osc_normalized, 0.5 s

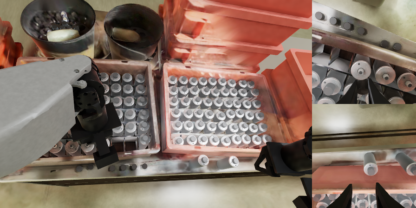R 397 -233 177, -7 1 -100, 16 99 0, 31. L 522 173 124, -20 -7 -98, -27 96 -1, 14. Camera 392 141 602, 40 -24 -88, -14 -97 20

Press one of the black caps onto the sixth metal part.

[0.000, 0.000, 0.000, 0.000, 0.000, 0.000, 0.29, -0.003, -0.016, -0.066, 0.000, 0.000, 0.000, 0.82]
